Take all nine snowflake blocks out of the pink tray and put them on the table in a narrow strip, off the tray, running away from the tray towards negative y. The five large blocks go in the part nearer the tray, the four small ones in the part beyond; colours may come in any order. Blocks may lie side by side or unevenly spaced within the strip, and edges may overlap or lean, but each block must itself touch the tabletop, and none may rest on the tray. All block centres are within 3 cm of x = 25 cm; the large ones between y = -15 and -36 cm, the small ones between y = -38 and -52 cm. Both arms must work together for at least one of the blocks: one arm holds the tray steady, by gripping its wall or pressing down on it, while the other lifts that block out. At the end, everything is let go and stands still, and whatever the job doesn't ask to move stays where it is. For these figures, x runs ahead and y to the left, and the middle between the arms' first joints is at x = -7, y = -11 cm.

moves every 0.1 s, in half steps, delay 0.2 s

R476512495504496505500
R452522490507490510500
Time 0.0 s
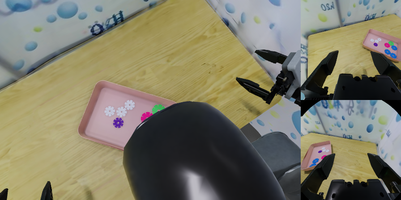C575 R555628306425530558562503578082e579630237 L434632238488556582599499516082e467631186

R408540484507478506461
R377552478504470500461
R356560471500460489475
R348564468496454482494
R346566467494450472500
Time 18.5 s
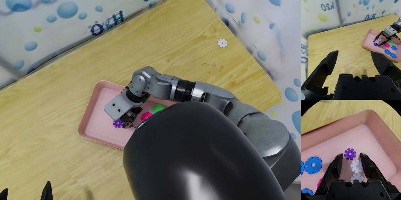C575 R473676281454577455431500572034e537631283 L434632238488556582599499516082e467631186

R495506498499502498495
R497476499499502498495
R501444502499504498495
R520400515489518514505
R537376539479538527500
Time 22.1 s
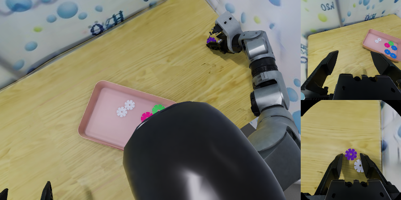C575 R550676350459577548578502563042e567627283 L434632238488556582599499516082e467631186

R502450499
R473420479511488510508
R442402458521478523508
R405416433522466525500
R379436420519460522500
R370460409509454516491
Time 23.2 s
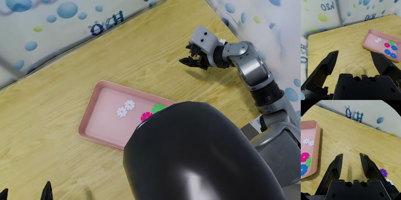C575 R517655323431566530540500592041e570632274 L434632238488556582599499516082e467631186

R377492388494446496500
R379494389495448493500
R382506390497452488500
R384520391496454482500
R420566422501462471500
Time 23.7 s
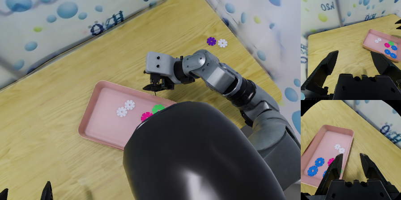C575 R488651300427568499499500600041e558632281 L434632238488556582599499516082e467631186

R451610449503468462500
R481608476503478468500
R489580490504486479500
R494540496503494492500
R490514498
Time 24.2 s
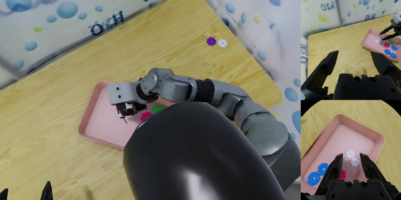C575 R478669290445582485477503597041e544630285 L434632238488556582599499516082e467631186

R487498495
R489496496
R491496495
R491496495
R492496497
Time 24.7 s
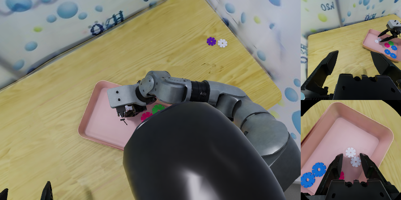C575 R477671290446583486476502597041e543631285 L434632238488556582599499516082e467631186

R496496500
hold
hold
hold
hold
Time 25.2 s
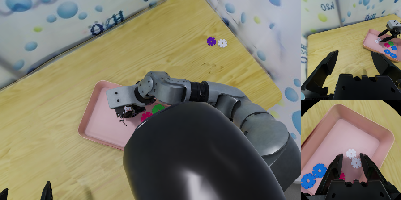C575 R477670289446583485476502597041e543631284 L434632238488556582599499516082e467631186

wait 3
R500518496500508500500
R499534494500516500500
R502538495499512498500
R503532503501506497500
R503518501
R504512498
R504508494
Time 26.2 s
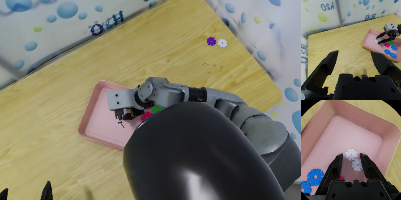C575 R476676290445583490483501599041e543633282 L434632238488556582599499516082e467631186

R504508494
R504508494
R504508494
R504506494
R505506496
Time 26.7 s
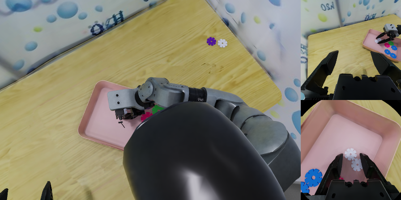C575 R476676289445583490483501599041e543634281 L434632238488556582599499516082e467631186

R505504496
R503504497497500499483
R503506497497500499483
R499504498497502499491
R496504502499502498495
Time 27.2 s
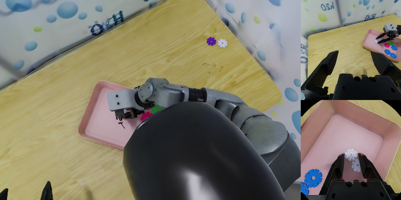C575 R476676289444582490482500598029e542634281 L434632238488556582599499516082e467631186

R497474503499502498495
R499444503498502501495
R518400516496516521505
R538370536495530539500
R578400568499544538500
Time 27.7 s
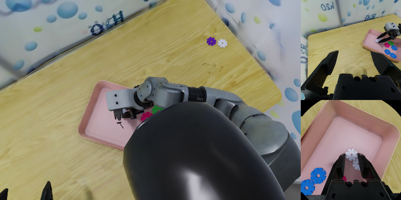C575 R477670289443582490485502599029e546633281 L434632238488556582599499516082e467631186

R603438590505550531500
R618472605508556518500
R618478610511558515500
R620484613508560509500
R627488615510564507500
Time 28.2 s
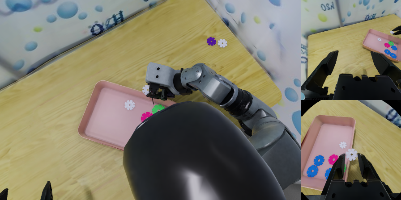C575 R502661306432572515525504597029e563635274 L434632238488556582599499516082e467631186

R631494615508564503500
R635498613506564499500
R637504612499560494500
R643510612495556489500
R619536592485546480500
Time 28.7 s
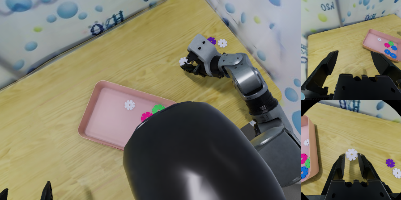C575 R529663328446572544566504575029e569634270 L434632238488556582599499516082e467631186

R594562570477538477500
R554568539481522482500
R531560517493510488500
R514530507
R504504509
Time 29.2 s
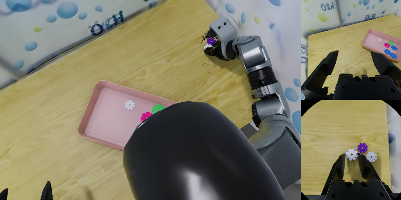C575 R547675340467584544583503556029e567631278 L434632238488556582599499516082e467631186

R503496507504500498514
R503496507504500498514
R503496507502500499508
R504496505
R504498505
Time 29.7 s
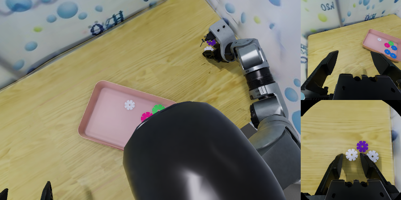C575 R547676341467583545583502556042e567631278 L434632238488556582599499516082e467631186

R503496503
R503498503
hold
hold
hold
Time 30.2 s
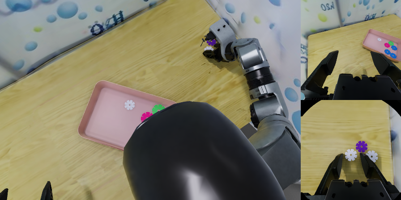C575 R547676342468583545583502556042e568630278 L434632238488556582599499516082e467631186

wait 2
R500470500
R498442501
R496394500511484510500
R493362499520470520500
R461366480517456519500
R427388458509448516500
R392438427501440506500
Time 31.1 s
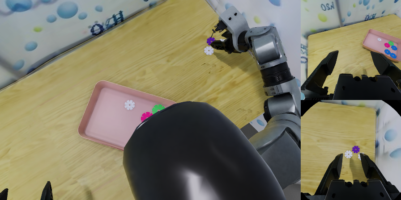C575 R548655341458578547574499567042e573625279 L434632238488556582599499516082e467631186

R375474409495436498500
R361496397492432492500
R363500397493432488500
R366504393494430485500
R367508392493430484500
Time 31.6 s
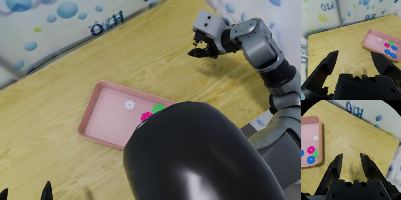C575 R520646324442579521533499594042e570620284 L434632238488556582599499516082e467631186

R370512389492432482500
R373516390495434478500
R385534398497440473500
R395550411502444469500
R441594450510452463500
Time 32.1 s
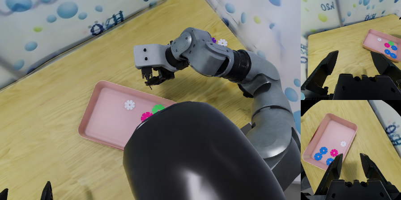C575 R489646301450586490480499598042e552617294 L434632238488556582599499516082e467631186

R479632481515458459500
R501620502514472468500
R497584503513480479500
R494538507509490492500
R490512502505496498500
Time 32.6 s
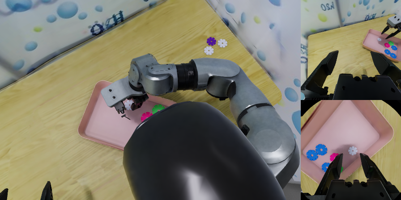C575 R483669294478596485453503588042e536617293 L434632238488556582599499516082e467631186

R489496500
R488494499
R488492499
R487492499
R489492500
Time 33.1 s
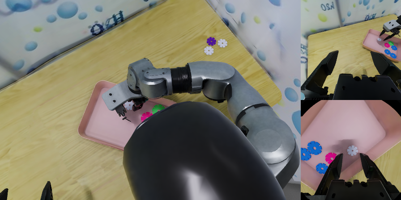C575 R483672294480597487452502588042e534618293 L434632238488556582599499516082e467631186

R494494501
R496496500
R497498499
hold
hold
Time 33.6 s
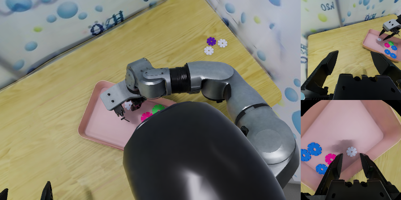C575 R482671294479597487452501588042e533618292 L434632238488556582599499516082e467631186

hold
R500518500505500491500
R502534499510500483500
R508540503508500483500
R513536510506502489500
R510522507
R509514500
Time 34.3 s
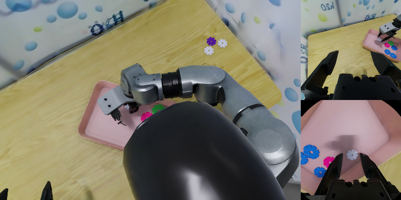C575 R482675294485598491452501587042e529619290 L434632238488556582599499516082e467631186

R509508500
R508508499
R508508499
R508508499
R506506499
R504506500
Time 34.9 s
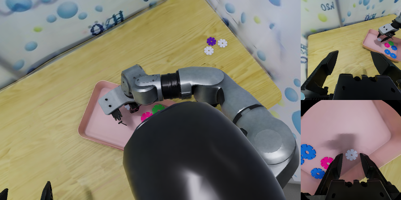C575 R482676294485599491451501587042e529619290 L434632238488556582599499516082e467631186

R504506500499500498482
R504506500499500498482
R501504497499502498490
R497504497499502498495
R497476499499502498495
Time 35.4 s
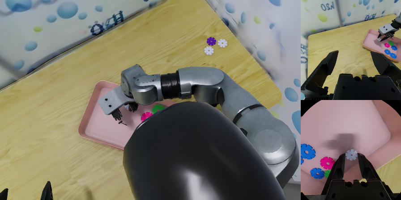C575 R482676294486599491451500587029e529618291 L434632238488556582599499516082e467631186

R499448498500502500495
R504400500488514518505
R508368503479528537500
R544390535481542541500
R576426558485546535500
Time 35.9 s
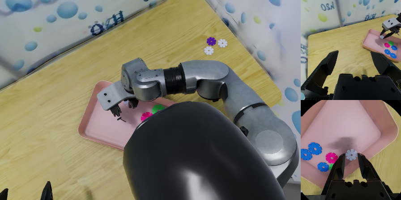C575 R483663297477597491459499591029e535616293 L434632238488556582599499516082e467631186

R600466587493554525500
R598482593497556523500
R597496597500560520500
R601496606504562518500
R606498611506564515500
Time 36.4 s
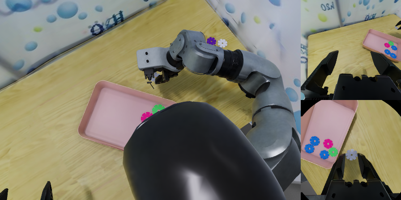C575 R506658313459591498501503600029e558617293 L434632238488556582599499516082e467631186

R611500613506562513500
R612510610503558503500
R616522609500556496500
R590554581493546484500
R568578555487538475500
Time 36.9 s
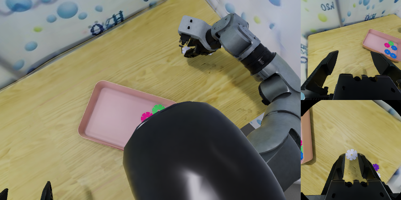C575 R530662336460590518545502589029e566618289 L434632238488556582599499516082e467631186

R536578523489520479500
R531566506494510485500
R521534502499502494500
R508512503
R503500503502500499514
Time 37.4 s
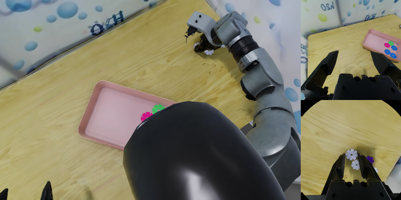C575 R538675343473594518559502581029e558619293 L434632238488556582599499516082e467631186

R503498503502500499514
R501498502500500500508
hold
hold
hold
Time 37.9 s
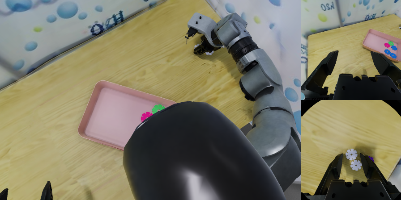C575 R538676343473594519559501581042e558619293 L434632238488556582599499516082e468632187

hold
R499472503 L507516525511504500500
R501448502 L515530550524510500500
R497404499509486516510 L529556592518522496460
R494372496518474531510 L535574620506534493460
R461384460518460536506 L543588638492544491467e461512550
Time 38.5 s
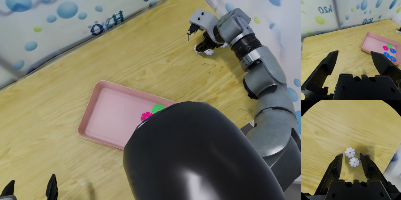C575 R540668344472594520557500582047e562617292 L437637246493547588599495511067e468636192

R424410426514450533500 L549596642482546488486e442504563
R401452393509444525500 L553596641467546490495
R401476384505444517500 L553596636457544493500
R401494380503442512500 L541584598455530498500
R402502377502440510500 L533572564459518501500
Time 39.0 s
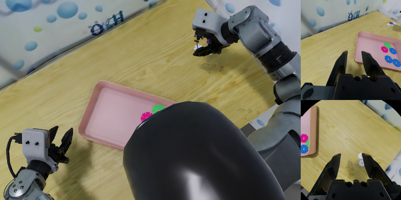C575 R527653327449585511524502597052e573615286 L445654278524558578597489478034e460639207

R407510373501440506500 L518542527475508502500
R410514369498442505500 L507518510488504503500
R409514372500444500500
R411520373501446493500 L498494505
R436556399506454480500 L497492508
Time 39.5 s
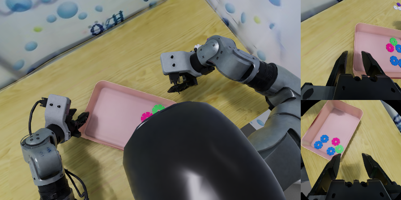C575 R505653299444582486477501597052e568620287 L450664285530571563595484473034e454637220

R460594424510462469500 L497490508
R486598463509478472500 L498492505
R499582487508488479500 L499494503
R503546501507496490500 L499496503
R498518501 L499496503
